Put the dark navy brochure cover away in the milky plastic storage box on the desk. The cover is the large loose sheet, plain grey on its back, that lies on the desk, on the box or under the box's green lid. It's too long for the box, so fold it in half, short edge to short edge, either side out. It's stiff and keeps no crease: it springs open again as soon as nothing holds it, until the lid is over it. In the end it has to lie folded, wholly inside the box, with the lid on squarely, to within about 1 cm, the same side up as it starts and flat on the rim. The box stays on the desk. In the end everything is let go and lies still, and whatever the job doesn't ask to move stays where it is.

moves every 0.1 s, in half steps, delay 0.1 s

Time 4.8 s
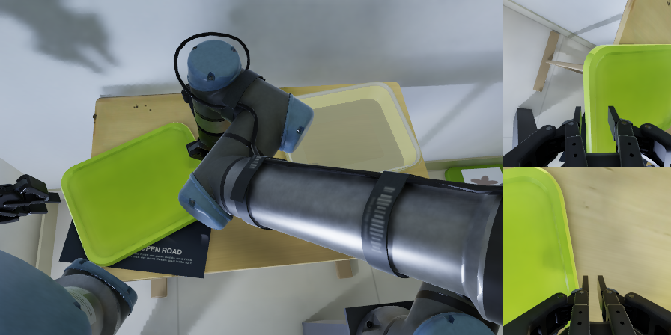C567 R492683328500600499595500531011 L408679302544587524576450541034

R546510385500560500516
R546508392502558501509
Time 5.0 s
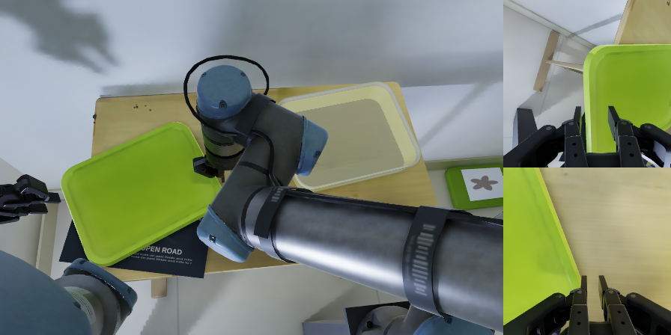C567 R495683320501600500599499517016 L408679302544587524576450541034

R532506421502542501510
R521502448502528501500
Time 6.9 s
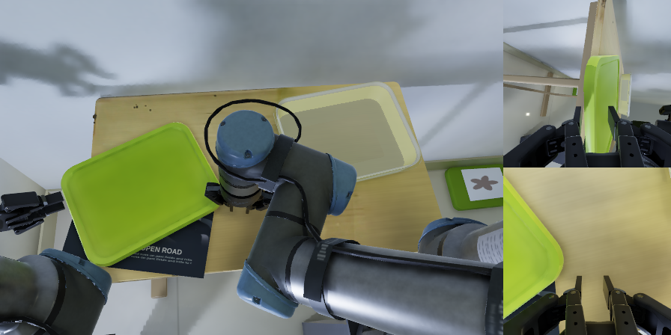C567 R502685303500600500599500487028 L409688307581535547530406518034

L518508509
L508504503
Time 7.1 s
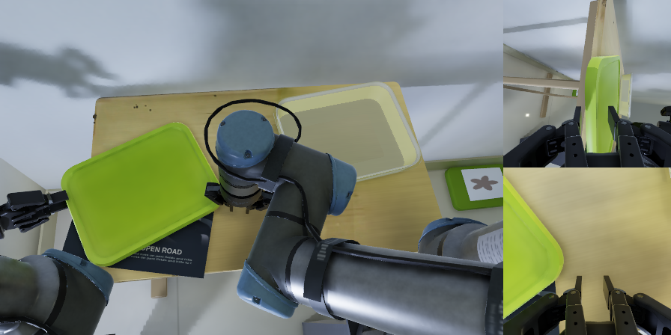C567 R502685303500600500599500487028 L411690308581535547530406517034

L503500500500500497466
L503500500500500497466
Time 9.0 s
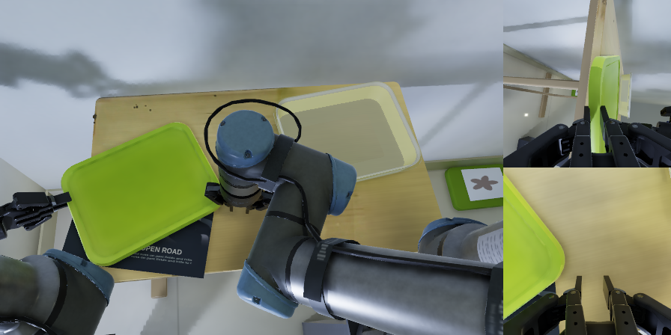C567 R502685303500600500599500487028 L412690308581534547529406517013

L508416506507500490490
L511384508507500488490
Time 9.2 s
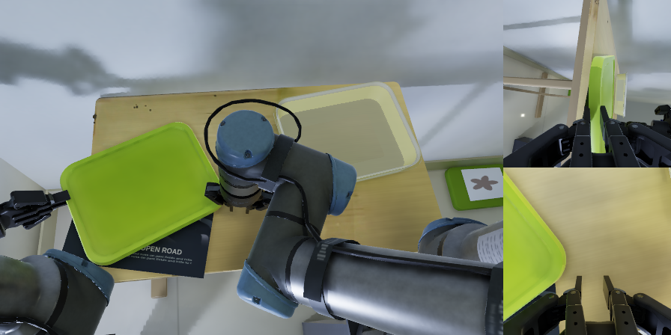C567 R502685303500600500599500487028 L412685309582531548526405516013

L513366512506500492490
L514376518
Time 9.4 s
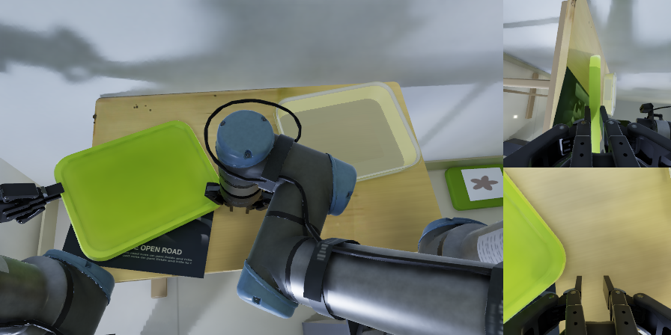C567 R502685303500600500599500487028 L413674309583527548523404514012

L508404533
L502428547500502500490
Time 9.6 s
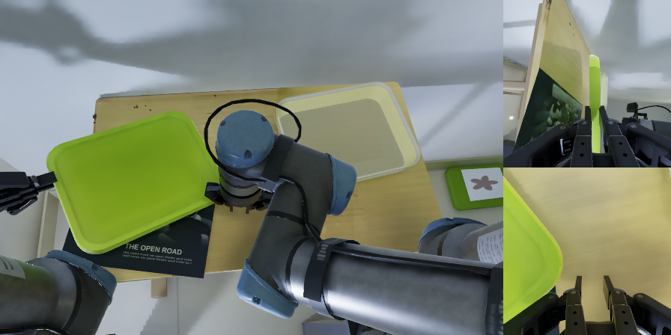C567 R502685303500600500599500487028 L415663311584526548522403513011

R483500492 L498446573500504500490
R469502484 L498448593500508500490
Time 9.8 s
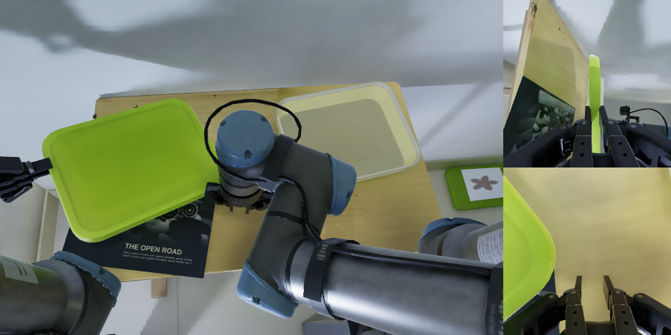C567 R502685303500600500599500487028 L415657316584526548522403513011

R440502467500498500500 L499462584500506500490
R421504458500496500500 L500474563500506500490
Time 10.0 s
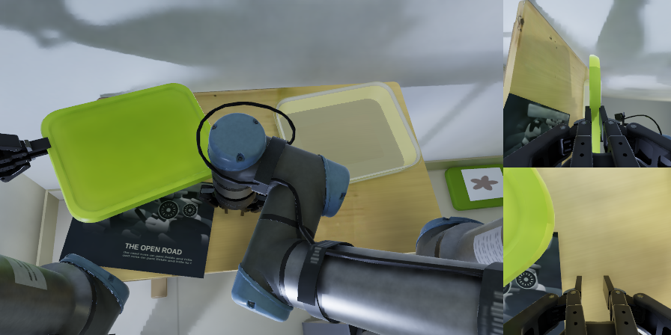C567 R498685301500600500599500487028 L414653324585526546523403512011

R424504461 L501488528
R444504471500496500500 L500494513
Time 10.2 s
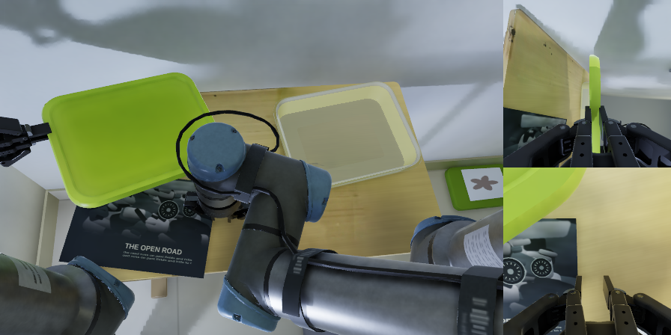C567 R491685297500600500599500488028 L415651329586526544523403512011

R474502485
R488500493
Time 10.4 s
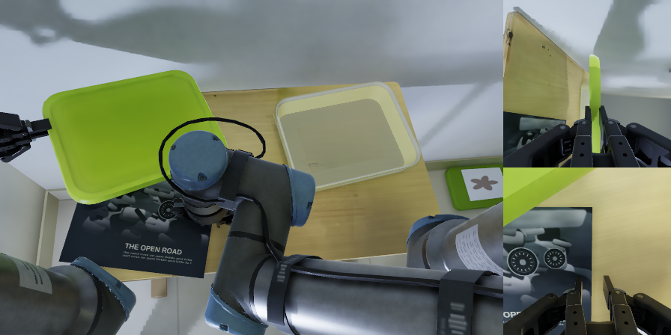C567 R486686295500600500599500489028 L415650330586526544523403512011

hold
hold
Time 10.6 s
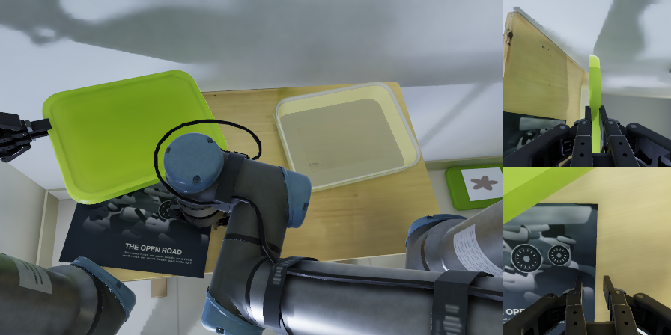C567 R486686294500600500599500490028 L415650330586526544523403512011

R500502500
R500504500
R501506498
R501506498
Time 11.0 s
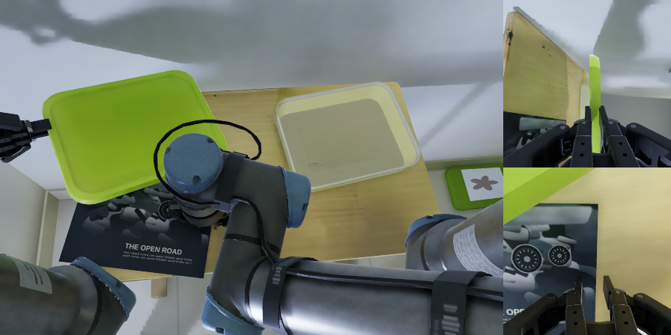C567 R485686294500600500599500490028 L415650330586526544523403512011

R502506497
R501506498
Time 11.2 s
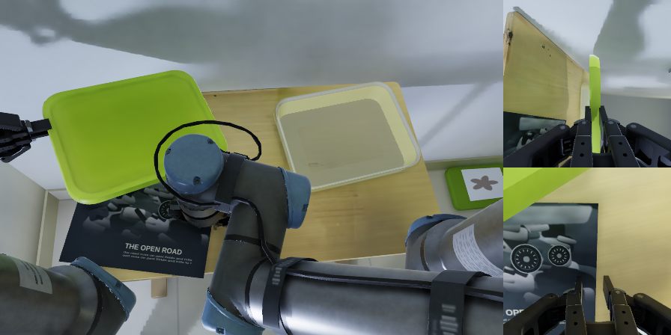C567 R485686294500600500599500490028 L415650330586526544523403512011

R502506497
R501508498
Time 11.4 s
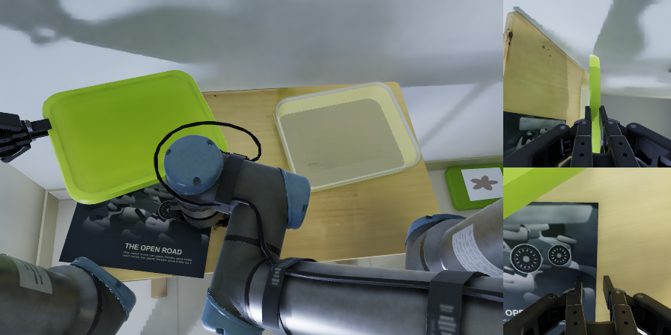C567 R485687294500600500599500490028 L415650330586526544523403512011

R502508497
R501508498
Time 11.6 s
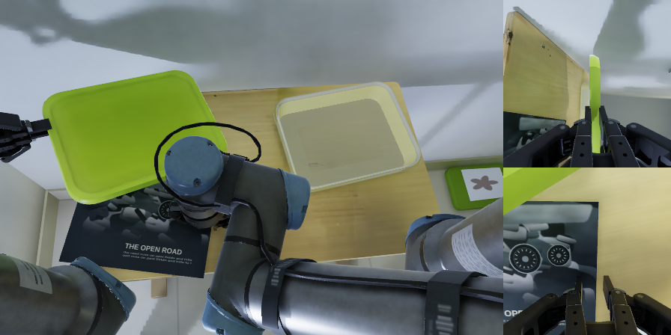C567 R485687294500600500599500490028 L415650330586526544523403512011

R502506497
R501506498
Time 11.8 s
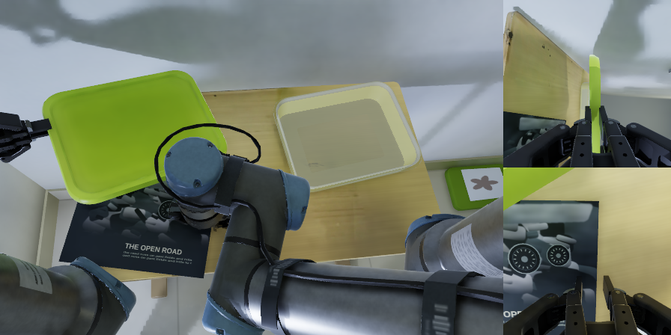C567 R485688294500600500599500490028 L415650330586526544523403512011

R502506497
R501506498500502500500
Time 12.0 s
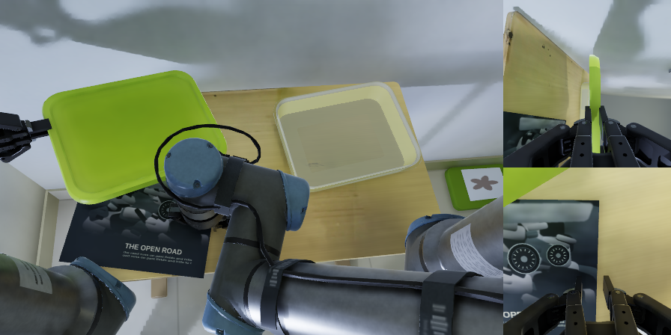C567 R485688294500600500599500490028 L415650330586526544523403512011

R502506497
R501506498
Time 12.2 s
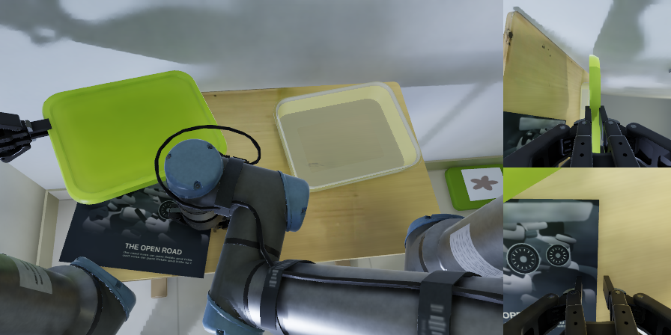C567 R485688294500600500599500490028 L415650330586526544523403512011

R502508497
R501508498
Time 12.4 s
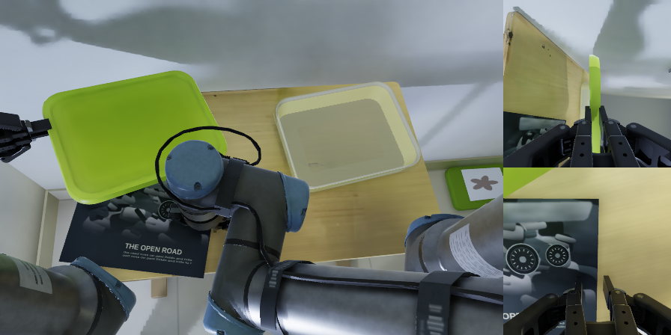C567 R485689293500600500599500489028 L415650330586526544523403512011

R503506500
R503506500
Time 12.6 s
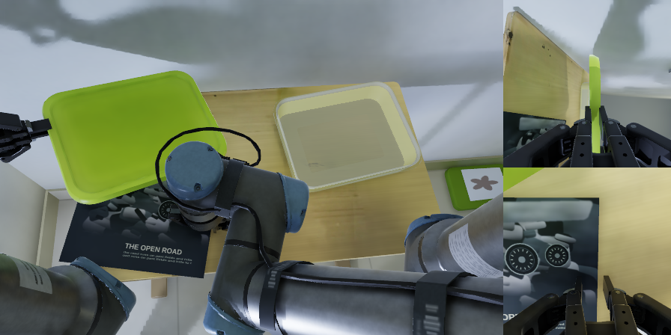C567 R485689293500600500599500489028 L415650330586526544523403512011

R503506500
R503508500
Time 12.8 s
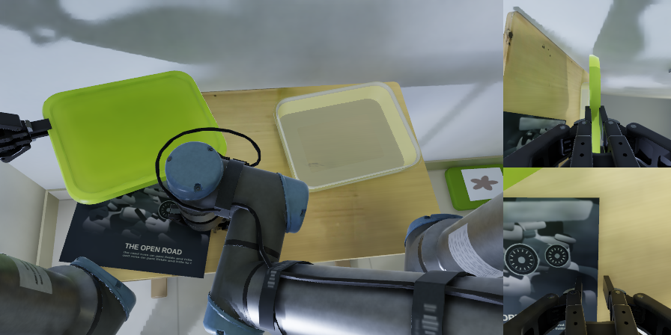C567 R485690293500600500599500489028 L415650330586526544523403512011

R503506500
R503506500
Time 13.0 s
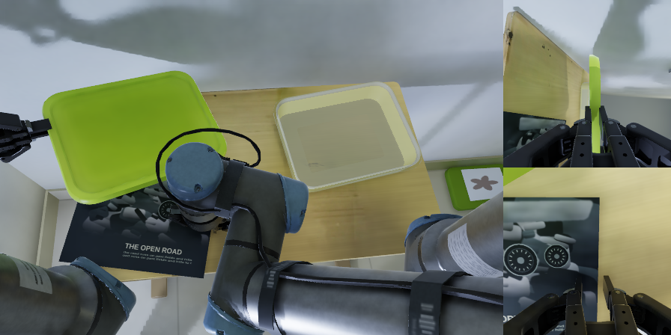C567 R485690293500600500599500489028 L415650330586526544523403512011

R503506500
R503506500
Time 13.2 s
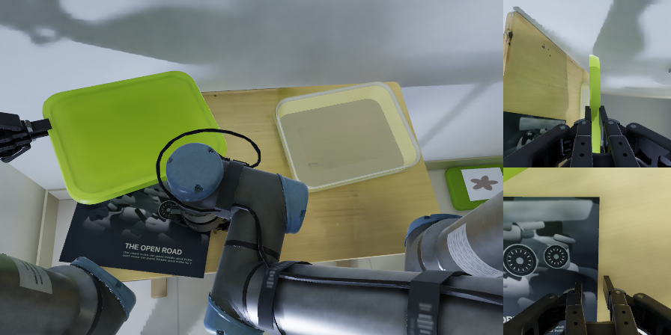C567 R485691293500600500599500489028 L415650330586526544523403512011

R503508500
R503508500
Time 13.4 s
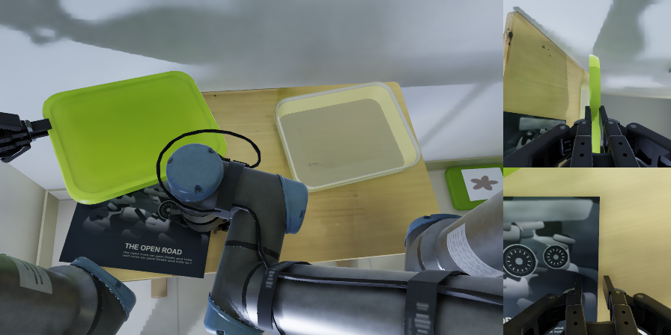C567 R485691293500600500599500489028 L415650330586526544523403512011

R500500500
R500500500
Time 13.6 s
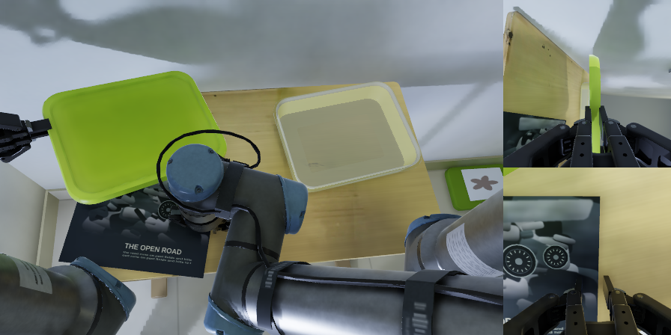C567 R485691293499600500599501489028 L415650330586526544523403512011

R500498500
hold
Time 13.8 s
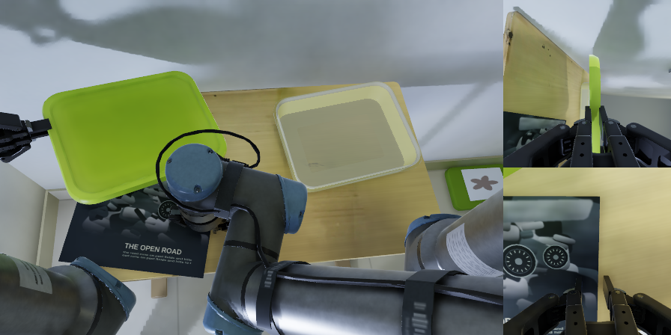C567 R485691293500600500599500489028 L415650330586526544523403512011

hold
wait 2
R503498500500500500472
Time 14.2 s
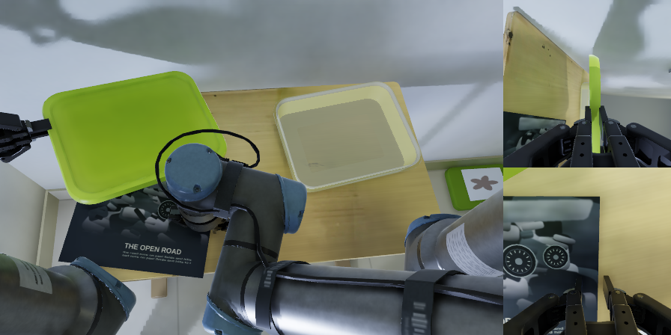C567 R485691293500600500599500489028 L415650330586526544523403512011

R503496500500500500472
R501496498500500500473
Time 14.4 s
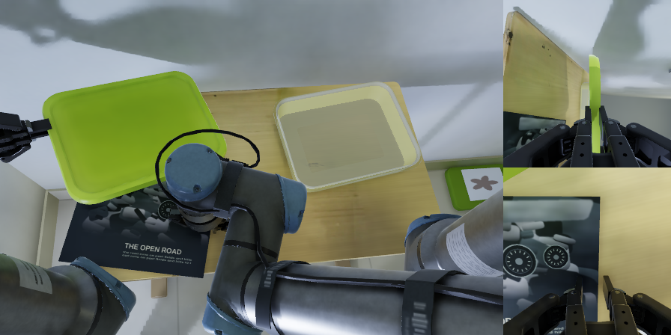C567 R485691293500600500599500489020 L415650330586526544523403512011

R500500500500500500488
R500500500500500500492
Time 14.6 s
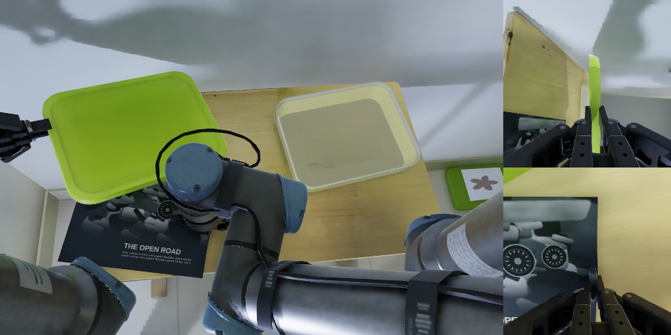C567 R485691293500600500599500489009 L415650330586526544523403512011

R500500500502500501492
R500500500500500500492
hold
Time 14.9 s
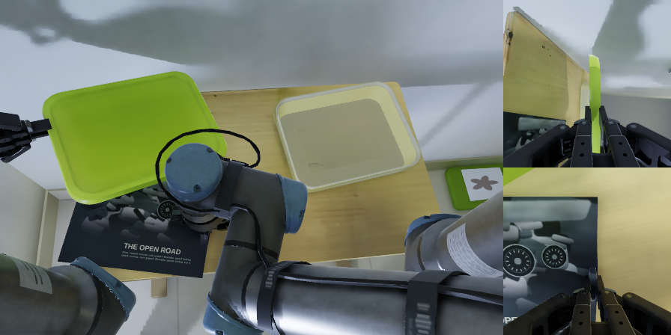C567 R485691293500600501599500489009 L415650330586526544523403512011

hold
hold
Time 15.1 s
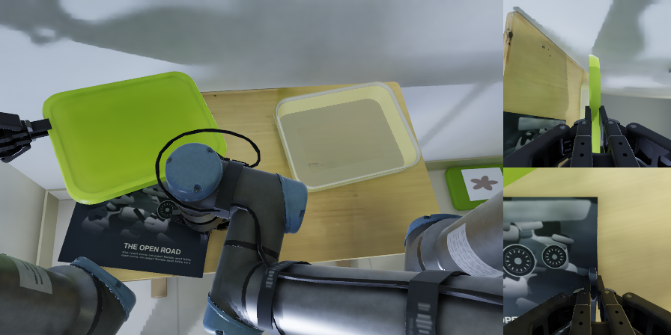C567 R485691293500600500599500489009 L415650330586526544523403512011

hold
R506484502
R510466503
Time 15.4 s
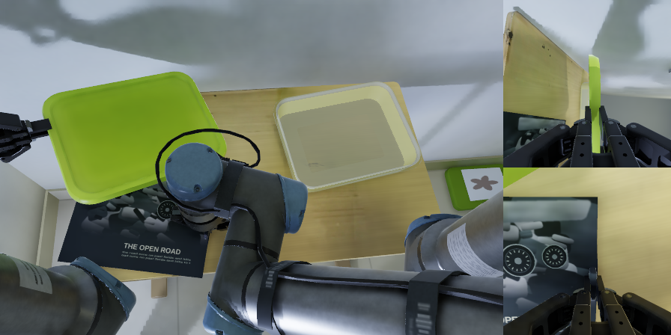C567 R485690293500600500599500489009 L415650330586526544523403512011

R521446508
R526438515
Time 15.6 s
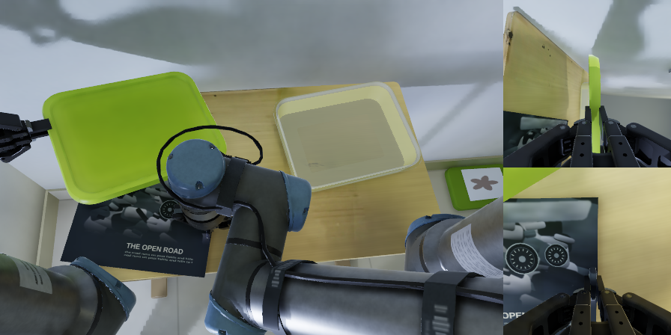C567 R487687294500600500599500489009 L415650330586526544523403512011

R546424529500494503492
R560416540499492502492
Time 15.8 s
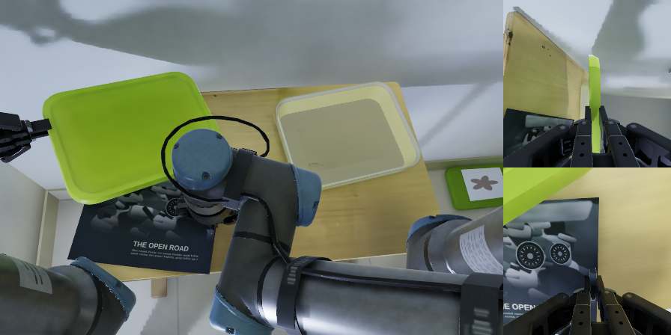C567 R489682295500600500599500489009 L415650330586526544523403512011

R575406554499488502492
R577404558500490500492
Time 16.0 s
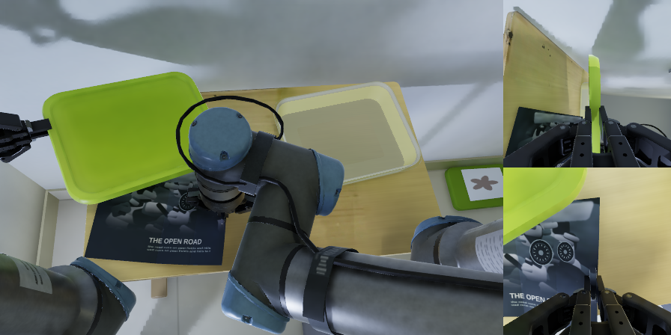C567 R495674299500600500600500492009 L415650330586526544523403512011

R575404566500486500492
R572406571500484500492
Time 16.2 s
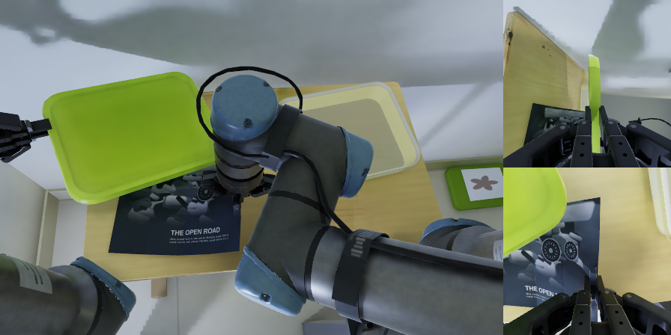C567 R502665304500600500600500496009 L415650330586526544523403512011

R567410580500480500492
R566410582502478501492
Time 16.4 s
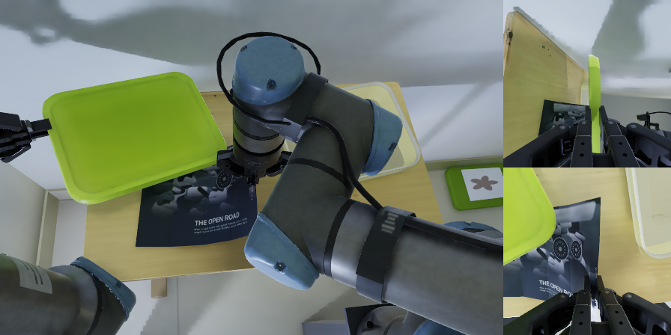C567 R509657311500600500600500502009 L415650330586526544523403512011

R565412586500478500492
R565412586500478500492
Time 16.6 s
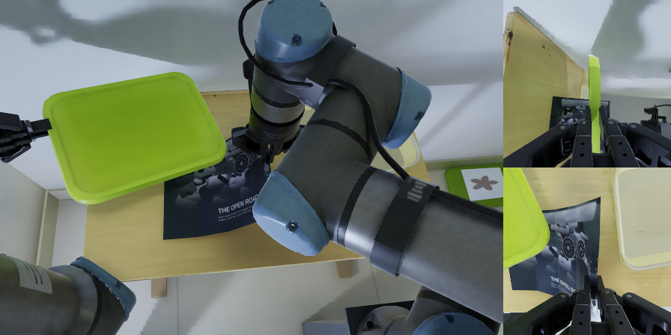C567 R515649319500600500600500509009 L415650330586526544523403512011

R572418584500478500492
R577422580500478500492
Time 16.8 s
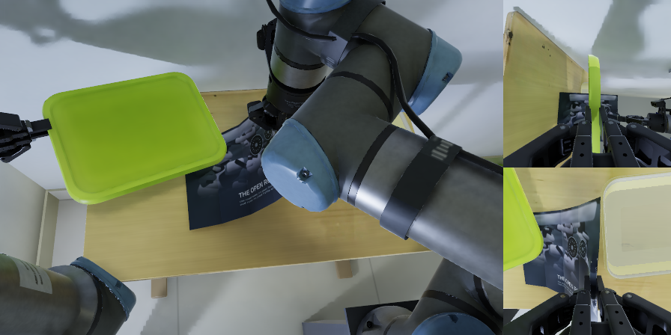C567 R521641327500600500599500516009 L415650330586526544523403512011

R592434571500484500492 L514500501
R598444563500490500492 L530500503500502500490
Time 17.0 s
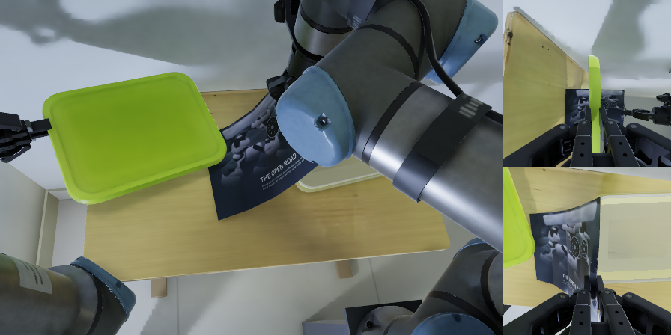C567 R526636332500600500598500521009 L415650330586526544523403512011

R608460549 L560498507500506500490
R613466542 L576498509498510499490
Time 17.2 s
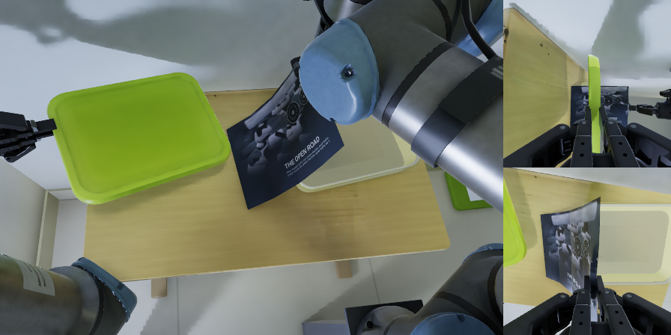C567 R538630339500600500597500525009 L418650330586526544523403511011

R619474534 L588498509498510499490
R619474534 L587498508500510500490
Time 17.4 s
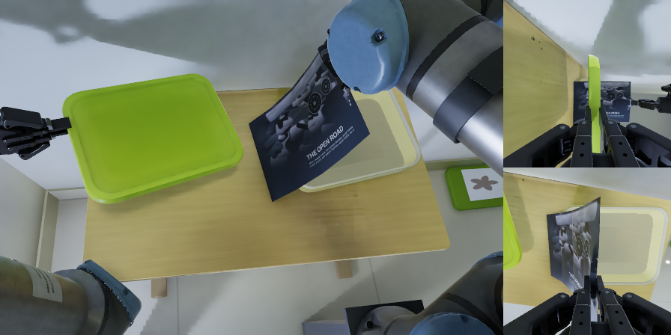C567 R548627343500600500597500525009 L425650331588526541523403511011

R619478532 L587498508500510500490
R620478533 L588498509500510500490
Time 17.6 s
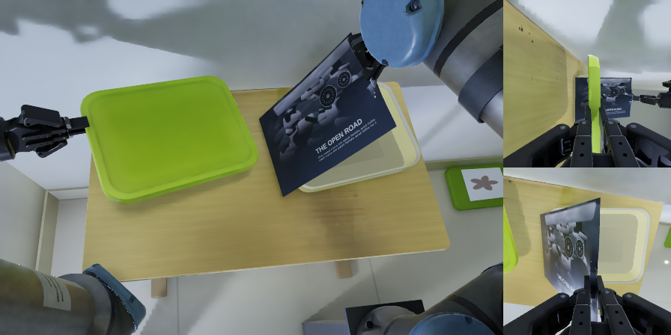C567 R559625346500600500597500525009 L433650332589526538523403510011

R622482531 L588498509500510500490
R622482531 L588498509500510500490
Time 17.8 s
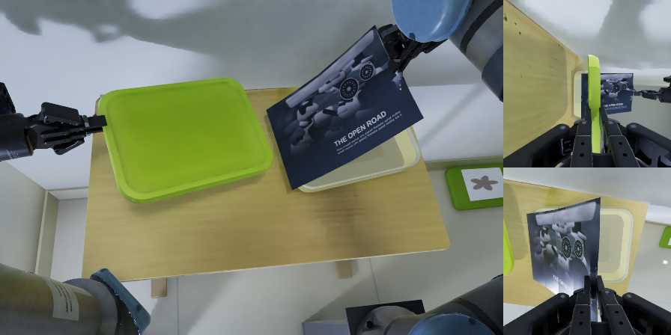C567 R570623349500600500597500525009 L441650333590526535524403510011

R622484531 L587498508500510500490
R622484531 L587498508498510499490
